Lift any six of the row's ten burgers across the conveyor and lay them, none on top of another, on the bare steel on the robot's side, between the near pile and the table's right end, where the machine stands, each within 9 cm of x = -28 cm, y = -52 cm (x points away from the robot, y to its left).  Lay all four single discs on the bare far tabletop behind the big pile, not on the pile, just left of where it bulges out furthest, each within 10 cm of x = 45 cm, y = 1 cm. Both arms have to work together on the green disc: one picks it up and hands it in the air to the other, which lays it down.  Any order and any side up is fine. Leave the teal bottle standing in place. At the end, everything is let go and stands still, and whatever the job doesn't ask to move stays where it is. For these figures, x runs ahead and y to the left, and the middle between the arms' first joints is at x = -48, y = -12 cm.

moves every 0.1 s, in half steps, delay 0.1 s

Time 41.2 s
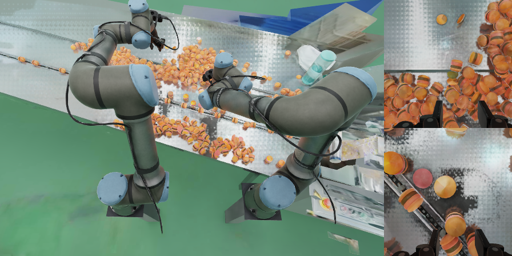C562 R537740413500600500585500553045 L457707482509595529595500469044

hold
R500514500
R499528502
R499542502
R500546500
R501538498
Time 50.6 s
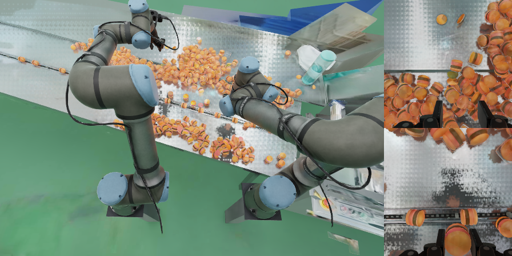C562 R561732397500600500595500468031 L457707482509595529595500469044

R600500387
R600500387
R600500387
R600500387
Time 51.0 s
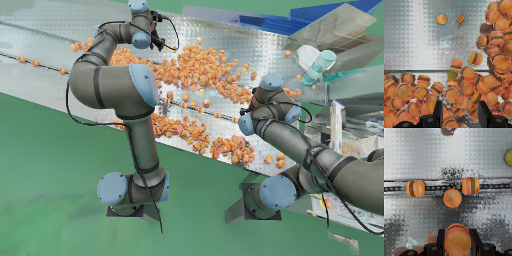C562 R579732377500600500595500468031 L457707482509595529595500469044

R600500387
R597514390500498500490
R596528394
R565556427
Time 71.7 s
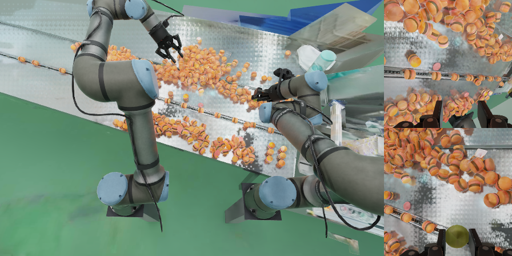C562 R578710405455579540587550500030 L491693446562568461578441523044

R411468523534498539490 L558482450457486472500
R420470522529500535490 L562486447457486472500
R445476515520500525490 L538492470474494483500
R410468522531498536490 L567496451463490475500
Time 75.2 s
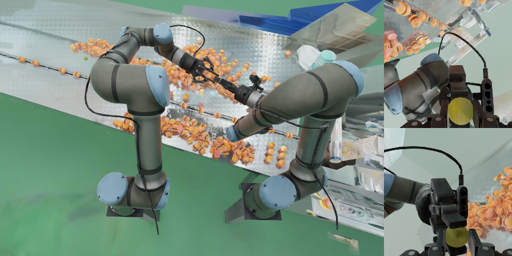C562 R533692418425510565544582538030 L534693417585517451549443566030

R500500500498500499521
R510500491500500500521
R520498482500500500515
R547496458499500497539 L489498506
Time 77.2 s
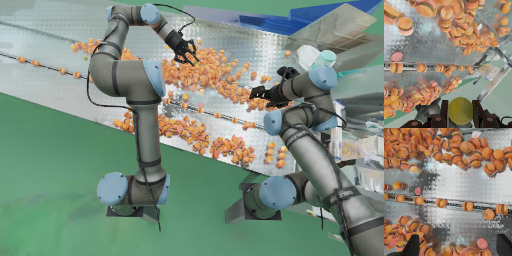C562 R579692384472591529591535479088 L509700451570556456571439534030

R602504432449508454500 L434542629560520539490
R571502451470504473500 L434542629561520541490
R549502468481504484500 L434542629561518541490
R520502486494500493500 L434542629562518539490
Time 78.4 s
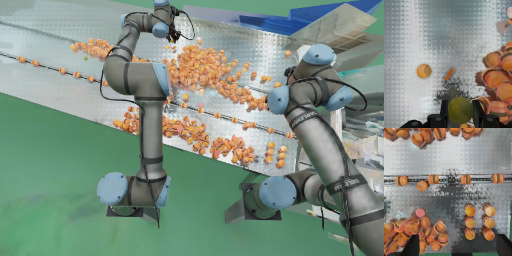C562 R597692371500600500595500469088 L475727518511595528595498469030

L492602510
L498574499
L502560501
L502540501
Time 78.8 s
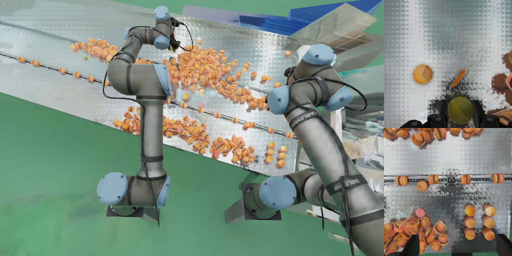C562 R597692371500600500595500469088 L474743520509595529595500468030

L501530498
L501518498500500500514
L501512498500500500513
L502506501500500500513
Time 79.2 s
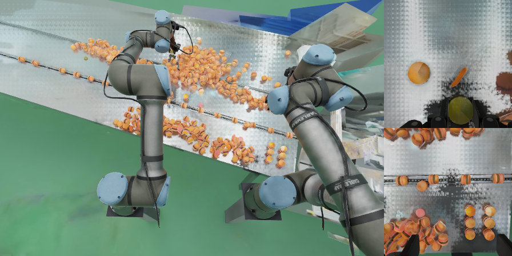C562 R597692371500600500595500469088 L474747520509595529595500468032

L502506501498500499510
L502504501
hold
hold
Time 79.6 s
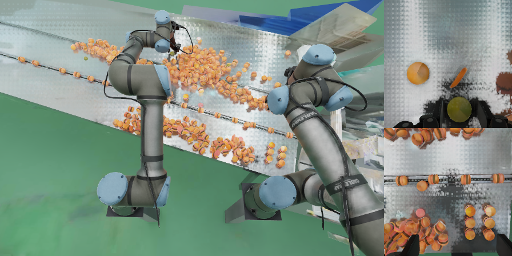C562 R597692371500600500595500469088 L474748520510595529595500468044

hold
L500488500
L500474500
L500434500
L499398502
L514380469497498501507
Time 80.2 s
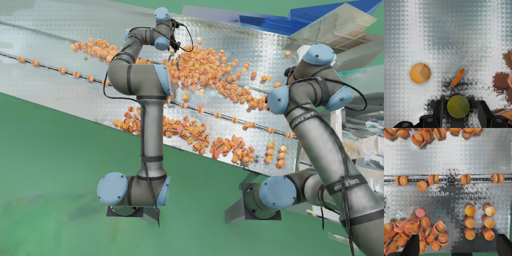C562 R597692371500600500595500469088 L474742520510595528595500468044

L529384438496496500507
L548424394493494502507
L556462374490492503500
L564492360488492504500
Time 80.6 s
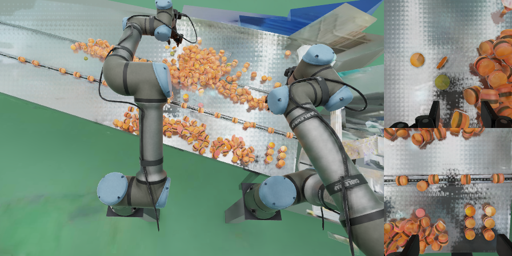C562 R597692371500600500595500469088 L479725507508596525596499471051

L564494360488492504500
L564496360488492504500
L562496359488492504500
L563496361486490503500
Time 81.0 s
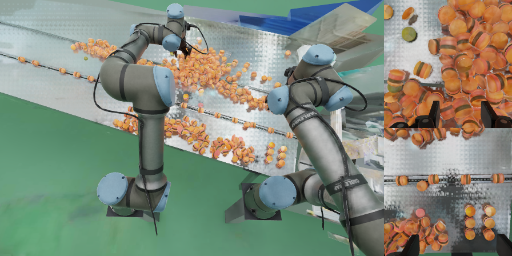C562 R597692371500600500595500469088 L491724482505598518597499476051

L564498360486490503500
L564498360486490503500
L563498357488492504500
L562498359488492502500
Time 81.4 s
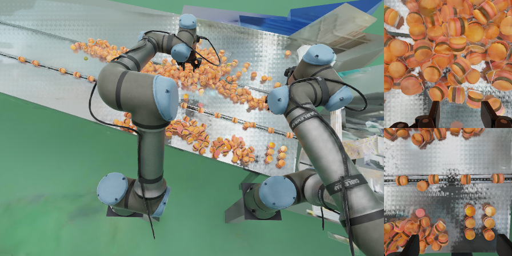C562 R597692371500600500595500469088 L503724456502600509598499482051

L562498359488494502500
L560512363490494503500
L562528365490494503500
L540562408495496502500
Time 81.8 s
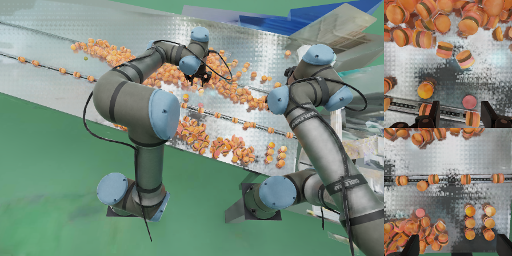C562 R597692371500600500595500469088 L514725431500600502599500486051

L522586450
L504580489
L502558494
L500524500
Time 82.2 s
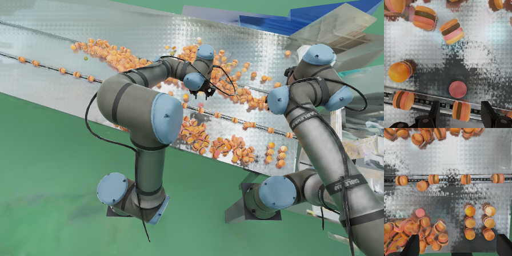C562 R597692371500600500595500469088 L518738422500600500599500488051

L499512497
hold
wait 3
L500516500
L502532501
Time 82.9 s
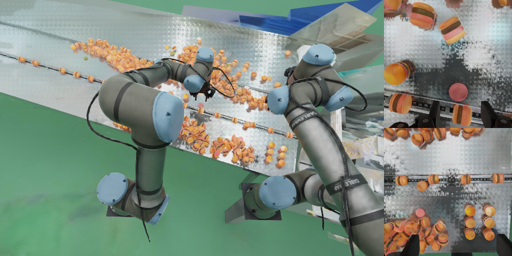C562 R597692371500600500595500469088 L518741422500600500599500488051

L502552501
L500558500
L500550500
L500536500
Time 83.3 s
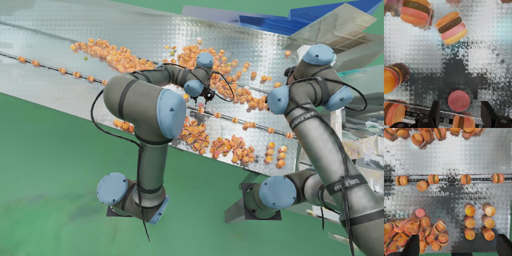C562 R597692371500600500595500469088 L518749422500600500599500488051

L500518500
L499510497
L498504499498500499460
L500502500498500499460
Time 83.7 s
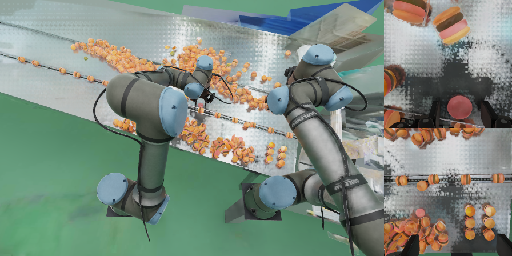C562 R597692371500600500595500469088 L518752422500600500599500488051

L500502500500500500460
L499500502500500500464
L500500500500500500470
L500500500500500500470
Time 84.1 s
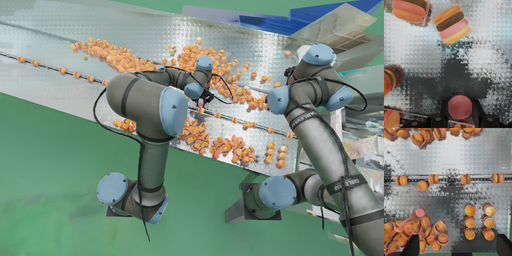C562 R597692371500600500595500469088 L518752422500600500599500488030

L500500500500500500470
L499488502
L500474500
L501436503
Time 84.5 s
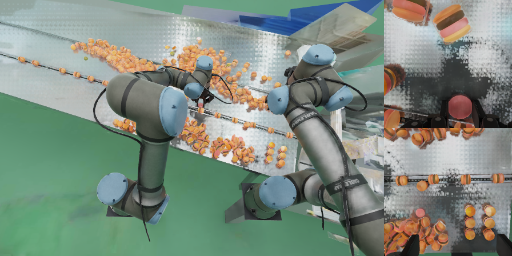C562 R597692371500600500595500469088 L518752421500600500599500488030

L501410503
L494380515504500500490
L486370529505502498490
L461394571508504497490
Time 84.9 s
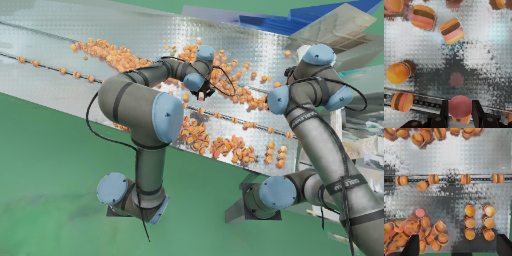C562 R597692371500600500595500469088 L517735423500600500599500487030

L445430601508506497490
L429472625510506497490
L429490627509506499490
L427502630512506498490
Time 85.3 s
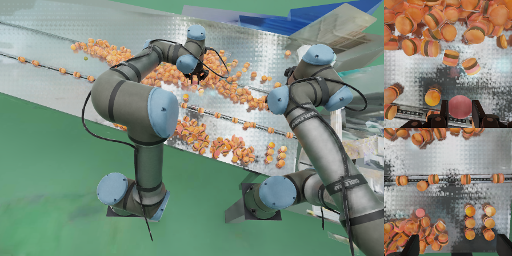C562 R597692371500600500595500469088 L508723440502600506599499484030

L429500631512506498490
L427500630512508498490
L427500630512508498490
L427500630512508496490
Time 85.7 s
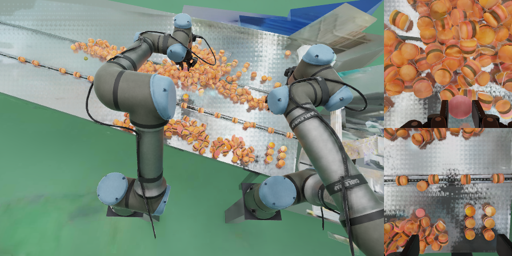C562 R597692371500600500595500469088 L495723464503599513598499479030

L429500631512506496490
L427500630512506498490
L427500630512508498490
L427500630510508497490
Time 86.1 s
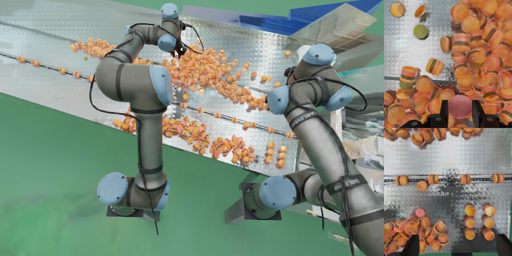C562 R597692371500600500595500469088 L482723488506598520597499475030

L427500630510508497490
L428506629510506497490
L428510629510506497490
L439548607507504498490
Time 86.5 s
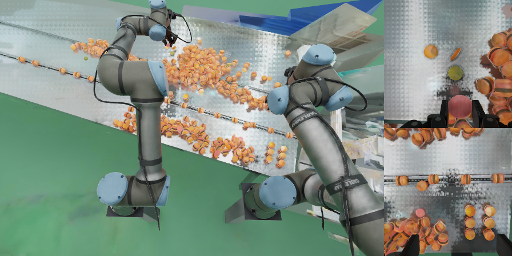C562 R597692371500600500595500469088 L469724511508596526596500471030

L450580588507504498490
L474600544
L488590521
L498572499
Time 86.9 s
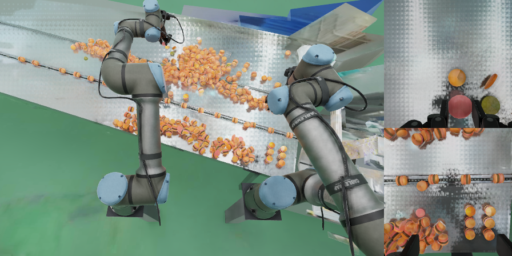C562 R597692371500600500595500469088 L461737525510595530595500468030

L498558499
L498538499
L498528499
L498516499500500500514
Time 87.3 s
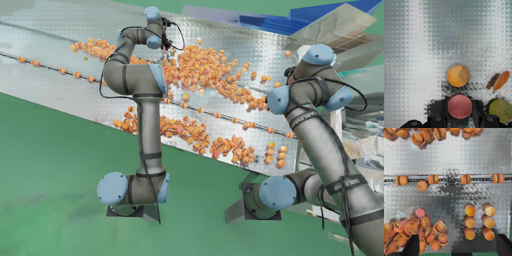C562 R597692371500600500595500469088 L461746525510595530595500468030

L497510501500500500513
L497506501500500500513
L497504501498500499510
hold
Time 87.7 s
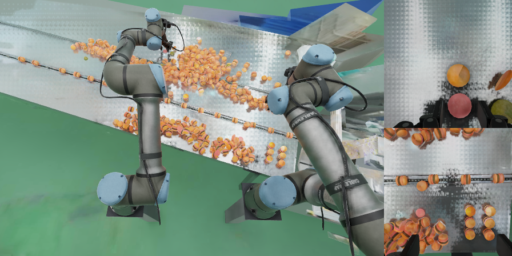C562 R597692371500600500595500469088 L461748525510595530595500468044

hold
hold
hold
L500488500
L500474500
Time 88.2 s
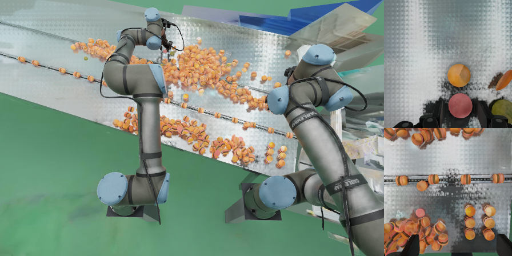C562 R597692371500600500595500469088 L461748525510595529595499468044

L500436500
L500402500
L510378476
L516372453
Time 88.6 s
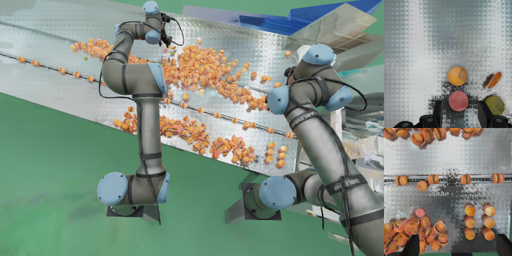C562 R597692371500600500595500469088 L461737525510595529595499468044

L527398425
L533426416
L528460429
L518470453
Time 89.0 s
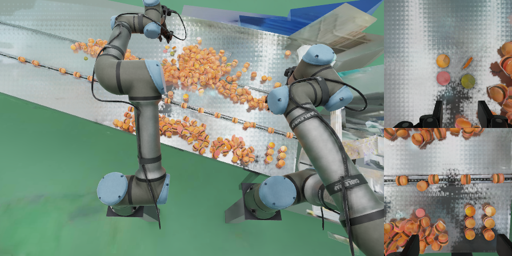C562 R597692371500600500595500469088 L465720512510595529595499468044

L508486480
L506492491
L503496499
hold
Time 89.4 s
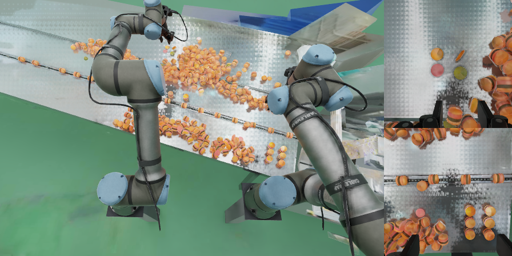C562 R597692371500600500595500469088 L467718508510595529595499468044

hold
hold
hold
hold
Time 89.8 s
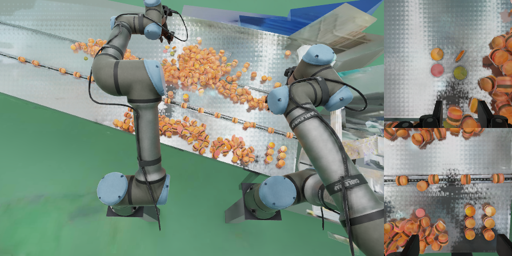C562 R597692371500600500595500469088 L467718508510595529595499468044

hold
hold
hold
hold
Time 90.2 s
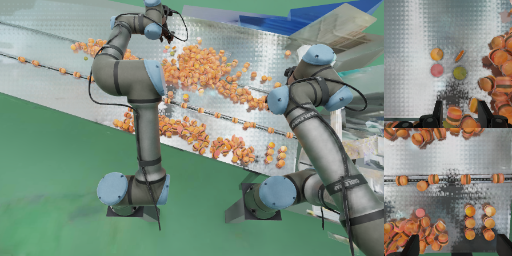C562 R597692371500600500595500469088 L467717508510595529595499468044

hold
hold
hold
hold
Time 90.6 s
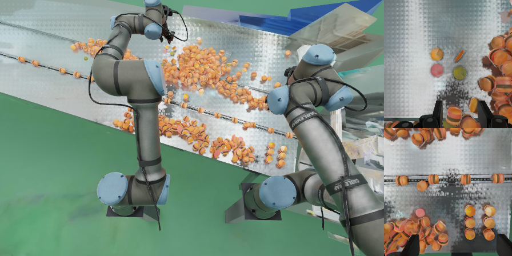C562 R597692371500600500595500469088 L467717508510595529595499468044

done
